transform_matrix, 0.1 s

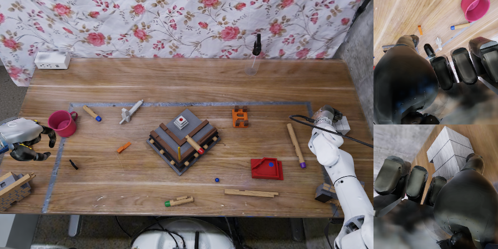R 675 -580 38, 3 -71 -71, -100 -5 0, 59, tips -4 -138 242, -5 -212 242, 9 -150 145, 31 -152 139, 49 -153 126. L 446 397 272, -2 -26 -97, 100 -6 0, 15, tips -30 158 223, -29 182 220, -17 159 128, 3 163 122, 21 171 111. Camera 109 -12 1041, 49 1 -87, 2 -100 0
right matrix: 0.038 -0.999 0.034 0.675 -0.705 -0.051 -0.708 -0.580 0.709 0.003 -0.706 0.038; gripper: 0.059; thumb: -0.004 -0.138 0.242; index: -0.005 -0.212 0.242; middle: 0.009 -0.150 0.145; ring: 0.031 -0.152 0.139; little: 0.049 -0.153 0.126
left matrix: 0.061 0.998 -0.018 0.446 0.964 -0.064 -0.259 0.397 -0.260 -0.001 -0.966 0.272; gripper: 0.015; thumb: -0.030 0.158 0.223; index: -0.029 0.182 0.220; middle: -0.017 0.159 0.128; ring: 0.003 0.163 0.122; little: 0.021 0.171 0.111

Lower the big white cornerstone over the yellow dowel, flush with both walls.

right matrix: 0.036 -0.999 0.032 0.674 -0.707 -0.048 -0.705 -0.580 0.706 0.003 -0.708 0.046; gripper: 0.014
left matrix: 0.061 0.998 -0.019 0.446 0.964 -0.064 -0.259 0.397 -0.260 -0.002 -0.966 0.272; gripper: 0.017; thumb: -0.030 0.159 0.223
